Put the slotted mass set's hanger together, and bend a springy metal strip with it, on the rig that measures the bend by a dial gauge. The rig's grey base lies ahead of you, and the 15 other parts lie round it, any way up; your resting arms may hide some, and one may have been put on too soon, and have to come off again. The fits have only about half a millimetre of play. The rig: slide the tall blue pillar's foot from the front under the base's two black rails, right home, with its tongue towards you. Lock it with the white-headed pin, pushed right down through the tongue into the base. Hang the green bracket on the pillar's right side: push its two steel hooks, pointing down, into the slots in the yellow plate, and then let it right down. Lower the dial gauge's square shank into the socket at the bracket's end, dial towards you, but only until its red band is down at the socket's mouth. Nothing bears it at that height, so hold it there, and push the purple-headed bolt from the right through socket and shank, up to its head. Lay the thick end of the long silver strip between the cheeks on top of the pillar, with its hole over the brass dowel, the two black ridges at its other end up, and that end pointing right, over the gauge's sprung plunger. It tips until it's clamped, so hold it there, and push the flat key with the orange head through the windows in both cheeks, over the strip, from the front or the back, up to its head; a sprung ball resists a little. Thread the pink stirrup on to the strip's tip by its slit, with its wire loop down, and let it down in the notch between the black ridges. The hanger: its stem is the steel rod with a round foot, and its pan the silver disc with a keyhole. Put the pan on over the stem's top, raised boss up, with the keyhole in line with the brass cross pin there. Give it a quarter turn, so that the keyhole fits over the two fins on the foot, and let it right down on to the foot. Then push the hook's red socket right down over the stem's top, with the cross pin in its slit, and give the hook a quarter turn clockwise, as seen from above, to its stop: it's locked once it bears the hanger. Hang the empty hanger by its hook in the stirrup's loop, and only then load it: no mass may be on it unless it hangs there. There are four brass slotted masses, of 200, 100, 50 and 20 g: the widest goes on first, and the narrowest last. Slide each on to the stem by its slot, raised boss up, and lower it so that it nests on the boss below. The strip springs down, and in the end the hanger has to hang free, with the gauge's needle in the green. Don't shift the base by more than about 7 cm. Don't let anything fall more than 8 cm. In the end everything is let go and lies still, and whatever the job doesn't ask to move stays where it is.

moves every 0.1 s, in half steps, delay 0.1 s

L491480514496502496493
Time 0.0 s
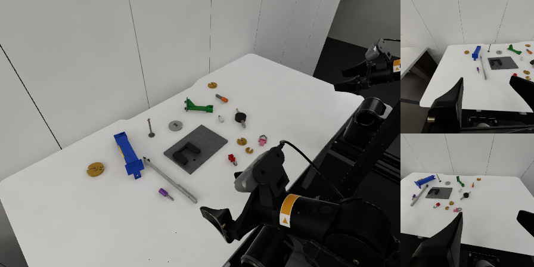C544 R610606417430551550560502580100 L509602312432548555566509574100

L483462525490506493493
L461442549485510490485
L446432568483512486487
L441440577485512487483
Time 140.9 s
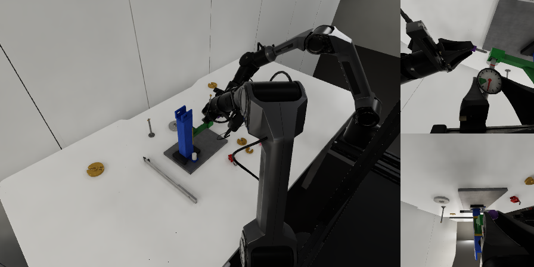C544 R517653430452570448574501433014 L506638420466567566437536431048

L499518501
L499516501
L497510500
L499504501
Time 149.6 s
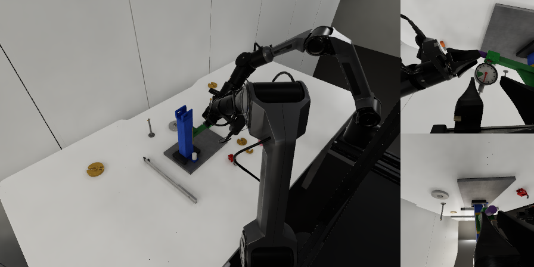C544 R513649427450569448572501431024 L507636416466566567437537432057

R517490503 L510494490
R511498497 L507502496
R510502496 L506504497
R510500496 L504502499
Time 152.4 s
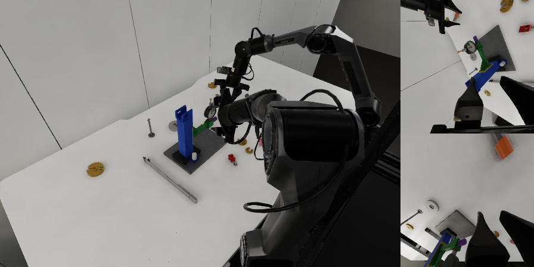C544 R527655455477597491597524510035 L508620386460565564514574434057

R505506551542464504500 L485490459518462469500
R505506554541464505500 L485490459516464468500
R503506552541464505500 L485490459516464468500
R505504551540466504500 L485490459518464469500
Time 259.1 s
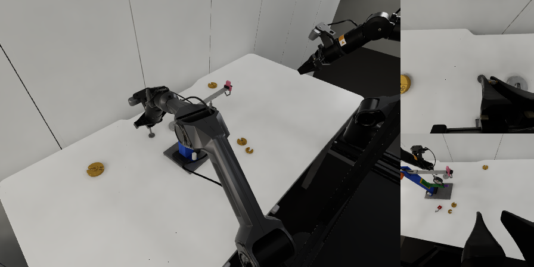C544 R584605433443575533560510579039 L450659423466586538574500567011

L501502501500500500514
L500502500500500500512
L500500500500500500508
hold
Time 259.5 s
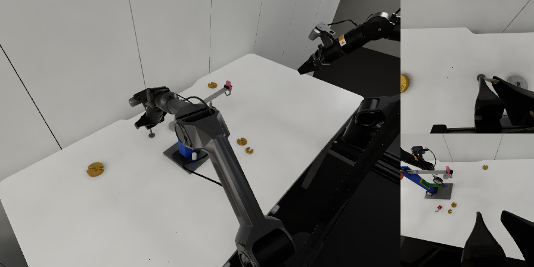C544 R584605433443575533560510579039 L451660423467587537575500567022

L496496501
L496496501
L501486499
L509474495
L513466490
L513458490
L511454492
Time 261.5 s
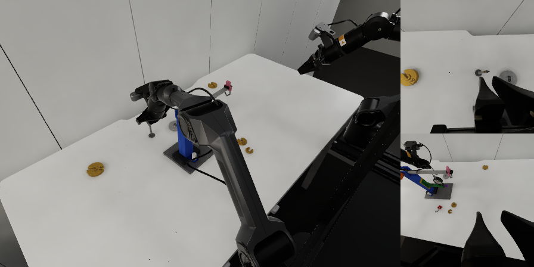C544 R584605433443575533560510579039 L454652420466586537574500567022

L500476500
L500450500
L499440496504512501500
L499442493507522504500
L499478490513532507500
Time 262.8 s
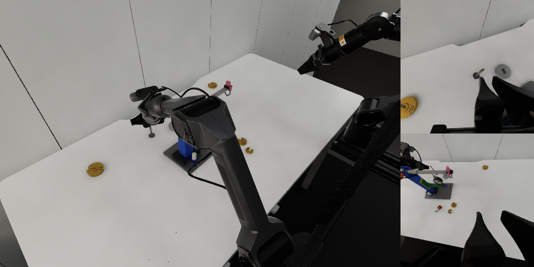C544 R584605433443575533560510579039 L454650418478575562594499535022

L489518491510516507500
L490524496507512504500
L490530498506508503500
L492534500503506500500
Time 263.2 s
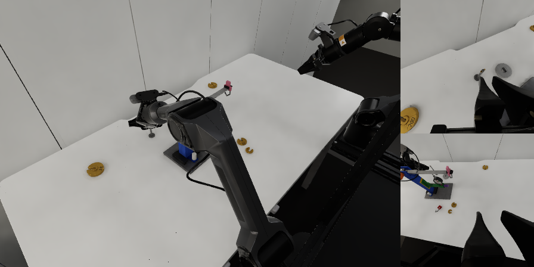C544 R584605433443575533560510579039 L453651418480570568596502526022

L494534497
L494532497
L496528501
L496528504
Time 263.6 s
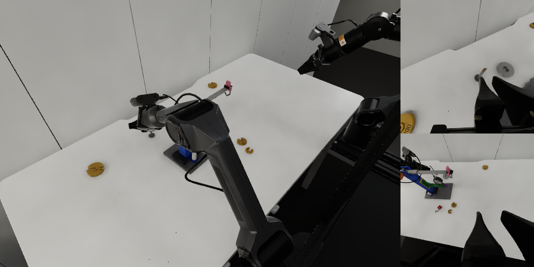C544 R584605433443575533560510579039 L454654418481570569597502524022

L496526504
L497520503
L497514500
L497512500
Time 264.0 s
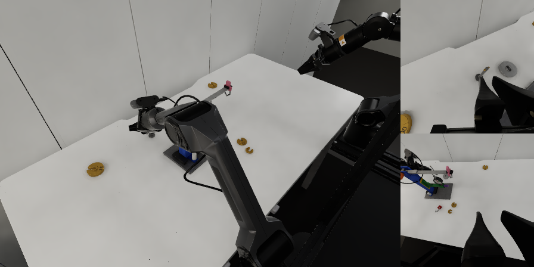C544 R584605433443575533560510579039 L453656419481570569597502525022

L497510500
L497510500
L497512500
L497510500
L500506500
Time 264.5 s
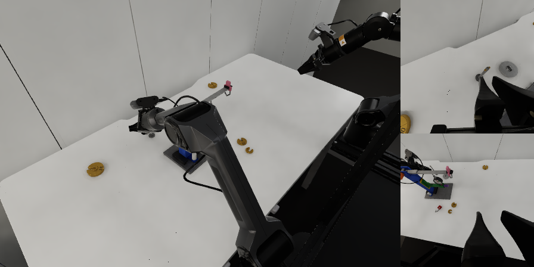C544 R584605433443575533560510579039 L453657419481570569597501525022

hold
hold
hold
L498510510
L494518517501502499500
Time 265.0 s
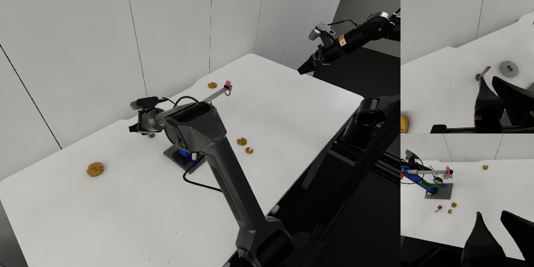C544 R584605433443575533560510579039 L453657419481570569597501525022

L494524520
L498522516
L503518514
L503514514
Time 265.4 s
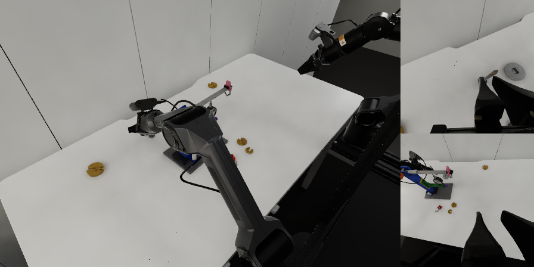C544 R584605433443575533560510579039 L450661422481569569597501526022

L501514513
L504510510
L508510509
L508508509
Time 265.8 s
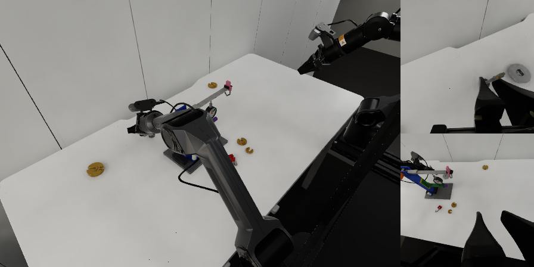C544 R584605433443575533560510579039 L449663423480569569597501526022

L510506507499504499495
L510504504499504499495
L510504504499504499492
L510504504499504499494
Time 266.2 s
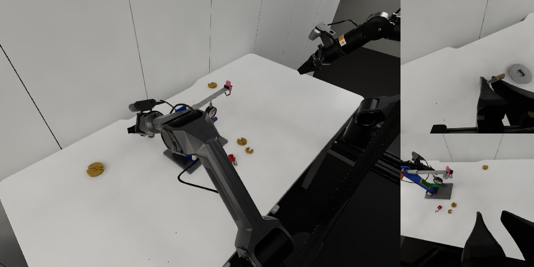C544 R584605433443575533560510579039 L449663424481569569597501525015

L508504503499502499494
L508502503
L506502503
hold
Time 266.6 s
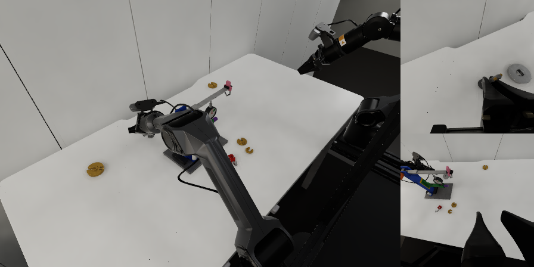C544 R584605433443575533560510579039 L450664424482570569597501525008

L501500501500500500492
L500498500500500500492
L500500500500500500494
L500500500500500500494
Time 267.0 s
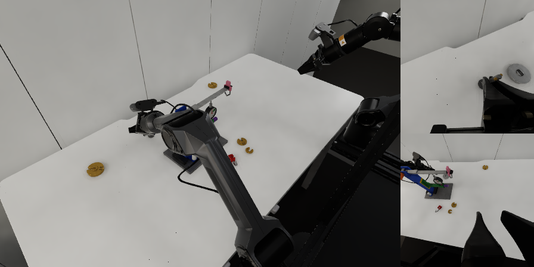C544 R584605433443575533560510579039 L450664424482570569597501525007

L500500500500500500494
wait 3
L500476500
L499450499
L499410499
L494370500
L486360488510486496494
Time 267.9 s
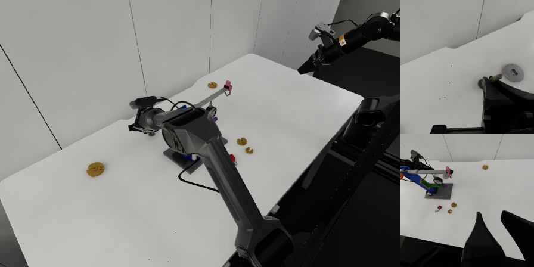C544 R584605433443575533560510579039 L452656424485572568597499523007

L482372476513476488494
L481404466515466480494
L480432456515462475494
L512434472515476480494
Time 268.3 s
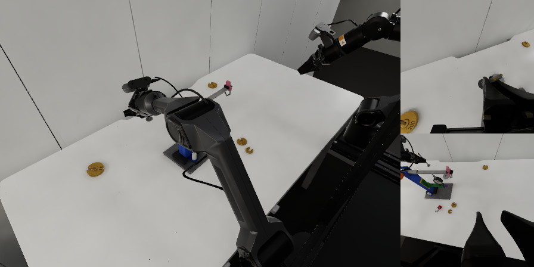C544 R584605433443575533560510579039 L451639421481569570592488536007

L544422494516492490494
L561418514516506502494
L569424528514518509494
L569434531510524513494
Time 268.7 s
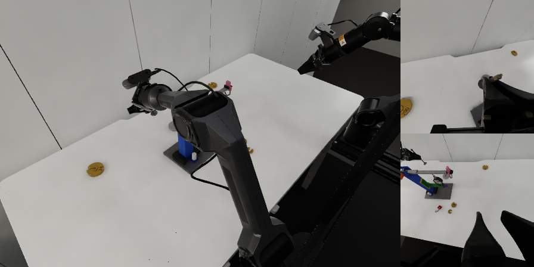C544 R584605433443575533560510579039 L459629421485566574592482535007

L543454519507516510494
L546456516505518509494
L553450518507520513494
L566442522508526514494
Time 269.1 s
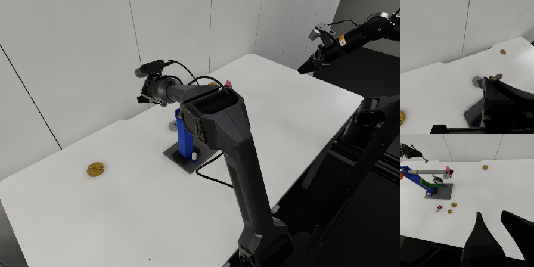C544 R584605433443575533560510579039 L468624425490564576596486524007

L575436523510528516494
L575438520510528513494
L573438518511526514494
L573438516511526514494
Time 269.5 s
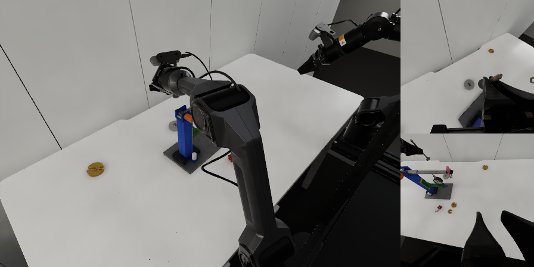C544 R584605433443575533560510579039 L481617428499561579599492507007

L575438514511528514494
L575440511511528514494
L575438508511528514494
L576434507514526514494
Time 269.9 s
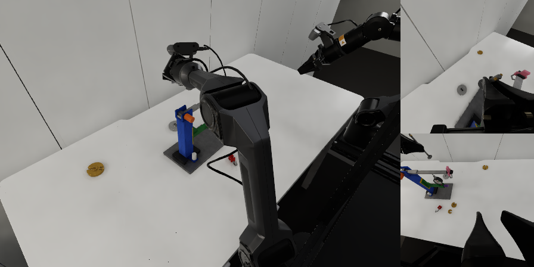C544 R584605433443575533560510579039 L493610430508558581600499491007

L575434506514526514494
L575434503515526513494
L576436499515528513494
L575438497515526513494
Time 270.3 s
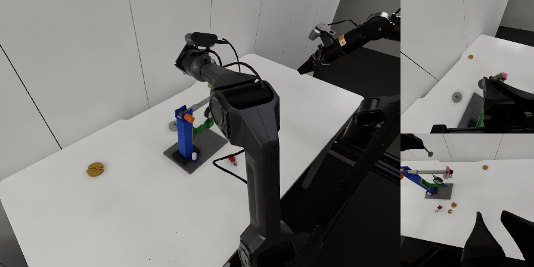C544 R584605433443575533560510579039 L506603431517555582597507475007

L575438494515526513494
L577438493515526513494
L574440490514526512494
L574440487514526512494
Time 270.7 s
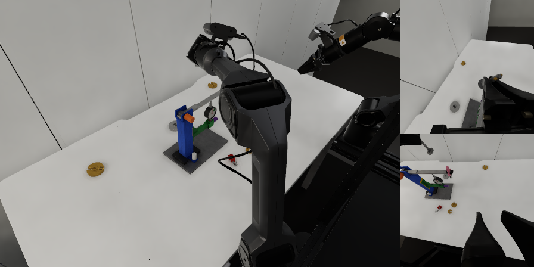C544 R584605433443575533560510579039 L519596430526552581591516461007

L575438483517526512494
L572438483517526512494
L573438480517526512494
L575442477517526512494
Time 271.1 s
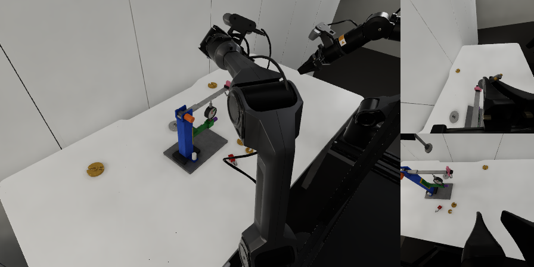C544 R584605433443575533560510579039 L531589428536549580582524448007

L570442477518526510494
L575452477518528510494
L578464477515528510494
L574472479514526509494
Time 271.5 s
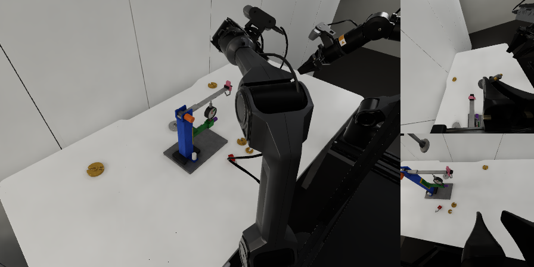C544 R584605433443575533560510579039 L543584425545546576571533438007

L554496487507518504494
L531512495501510501494
L517522500499506499494
L511526503497504497494
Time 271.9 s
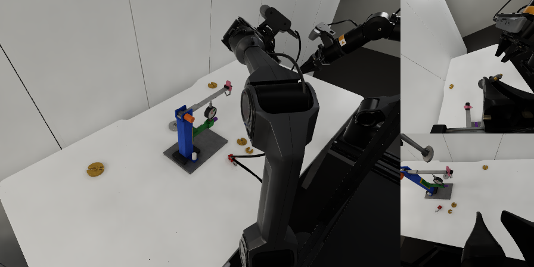C544 R584605433443575533560510579039 L551585423551546573564536433007

L510528504
L508524506496502499494
L508520506
L506516506
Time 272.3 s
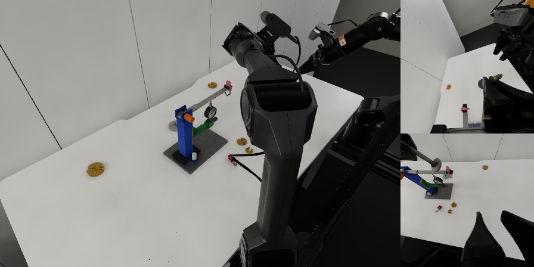C544 R584605433443575533560510579039 L552589424553547571563534430007

L506516506499500499494
L504516507
L501512507
L499506504
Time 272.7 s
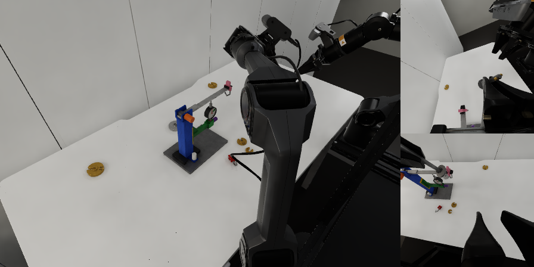C544 R584605433443575533560510579039 L554591424553548569562533429007

L497500506
L497498506
L497498506
L496498507
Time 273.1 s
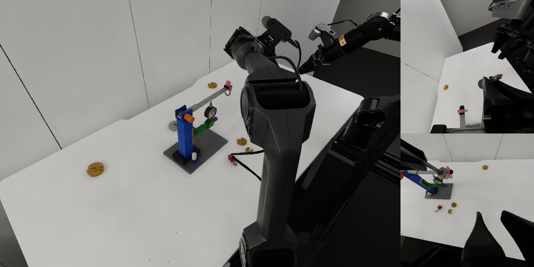C544 R584605433443575533560510579039 L554592424554548569562533429007

L496500504
hold
hold
hold
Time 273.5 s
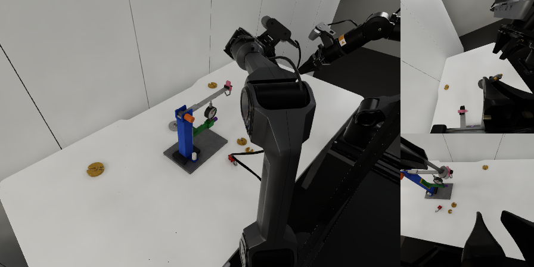C544 R584605433443575533560510579039 L554592424553548570563533430007

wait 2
L504528504494502500494
L511558509489504500494
L518582510484504498494
L521592507482504498494
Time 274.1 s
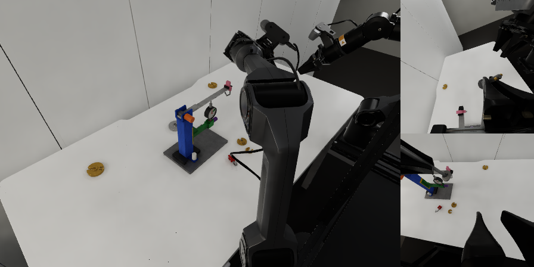C544 R584605433443575533560510579039 L554599425554550567562530428007

L523590503484504498494
L521586502484504498494
L516556502492504500494
L516556499490504498494
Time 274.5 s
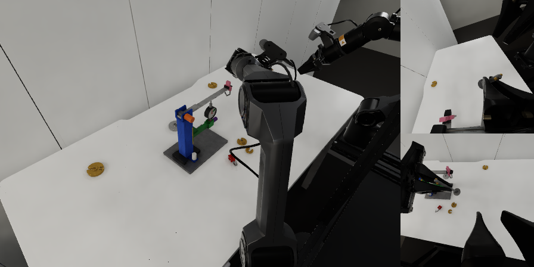C544 R584605433443575533560510579039 L557613426555556562561523424007

L517564497489504500494
L520580495486504500494
L517560495489504500494
L517560492489504500494
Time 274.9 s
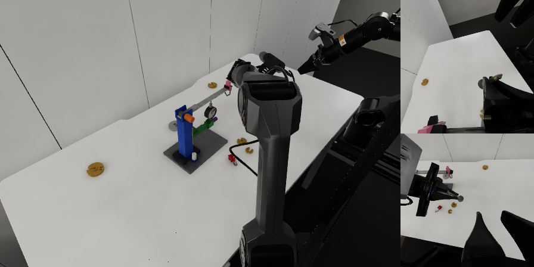C544 R584605433443575533560510579039 L560624425556560557560517422007

L519564490489504500494
L520578486486504500494
L517560489489504500494
L514560486489504500494
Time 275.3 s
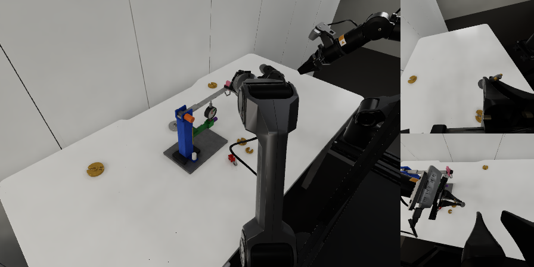C544 R584605433443575533560510579039 L562635423557564552559512420007

L517564483489504500494
L520578481486506500494
L517558483489506500494
L517558481489506500494
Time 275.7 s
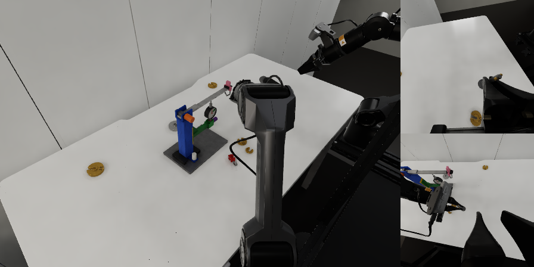C544 R584605433443575533560510579039 L564646421558567547558507419007

L516558479489504500494
L516560479489504500494
L513548482492504500494
L510538487494504500494
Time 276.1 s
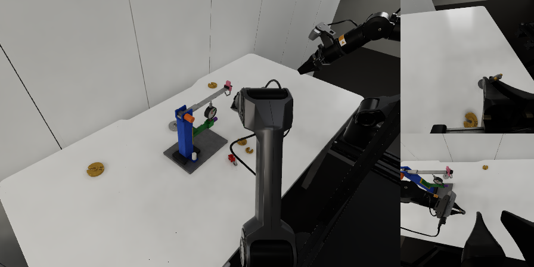C544 R584605433443575533560510579039 L565655418558570542558502418007

L509532492
L507532493
L507524493
L506520494
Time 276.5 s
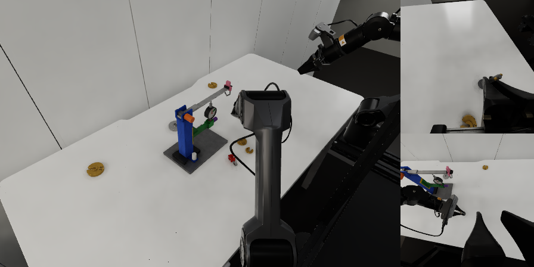C544 R584605433443575533560510579039 L566660418558570542558501418007

L506518494
L506516494
L506516494
L506516494
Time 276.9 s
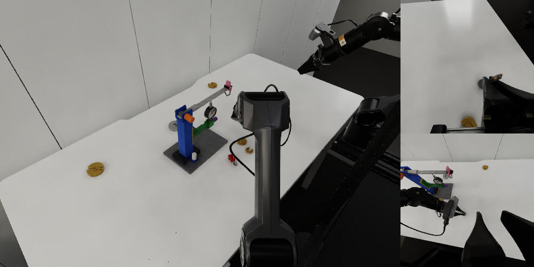C544 R584605433443575533560510579039 L566662418558570542558501418007

L507510496
L507506496
L506502494499502499508
L504498496
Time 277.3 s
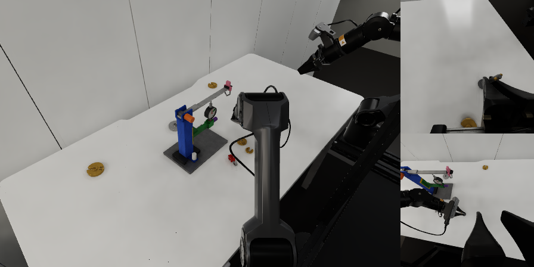C544 R584605433443575533560510579039 L566664418558570542558501418007

L504498496499504499514
L504498496
L504498496500504500496
L503498494500504500490
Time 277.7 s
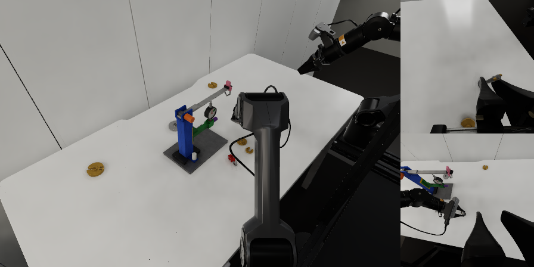C544 R584605433443575533560510579039 L566664418558570542558501418014

L503498494
L503498494
L501498496499502499519
L501498496499502499519
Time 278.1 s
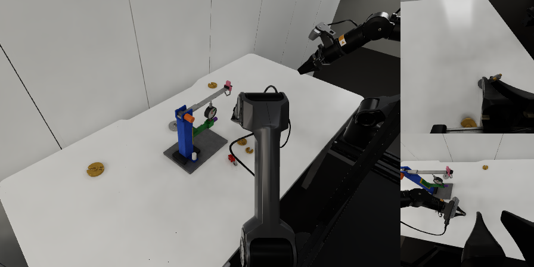C544 R584605433443575533560510579039 L566664417558570542557501418019

L501496496499502499509
L500496497
hold
hold
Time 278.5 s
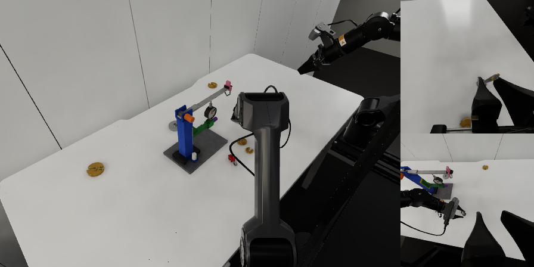C544 R584605433443575533560510579039 L566664417558570540556501417028

hold
hold
L493490498
L486484494
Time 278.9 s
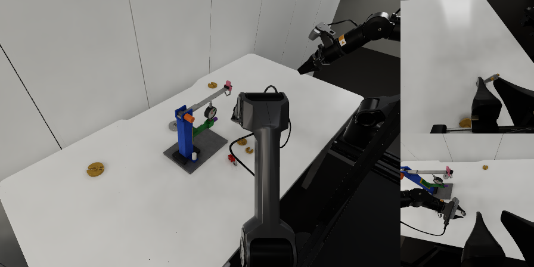C544 R584605433443575533560510579039 L566664417559570540556500417028

L480478491
L478478488
L469468480
L464460474
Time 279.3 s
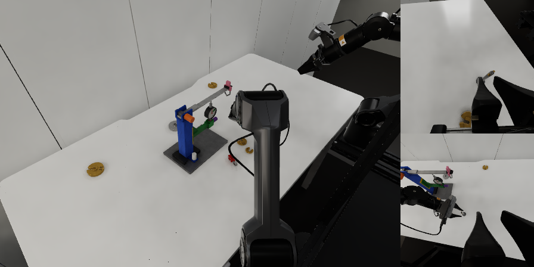C544 R584605433443575533560510579039 L563659415559570540556501417028

L447438462
L433422453
L420412457501486501507
L414410466501474501507
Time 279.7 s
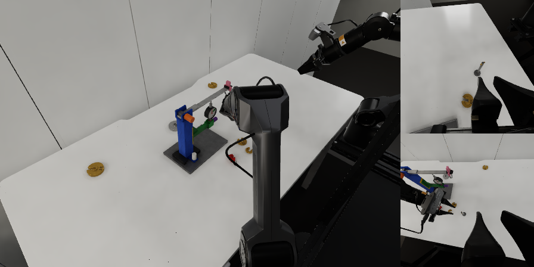C544 R584605433443575533560510579039 L553647409558570542558501418031

L420418477503462500515
L424424484504456499513
L425434486504452499518
L425438489506450500513
